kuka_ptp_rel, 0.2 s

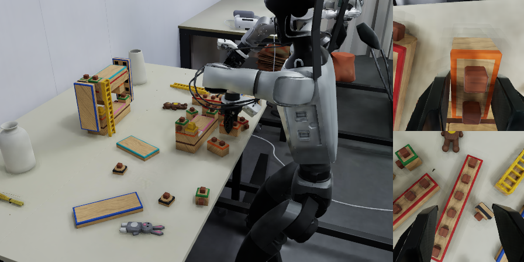R joints -83 -104 79 -5 90 37 18, 303 -269 130, 58 25 -78, 38 -93 -1, 47. L joints -106 17 -97 0 0 -2 -67, 202 -53 33, 1 0 -100, 7 100 0, 31. Camera -87 1000 638, 31 -81 -49, -93 -36 0

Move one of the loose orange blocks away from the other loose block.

R: GRIP(46.8)
L: PTP_REL {A1 0.19, A2 -0.08, A3 -0.08, A4 0.05, A5 0.25, A6 0.23, A7 0.14}
L: GRIP(0.0)
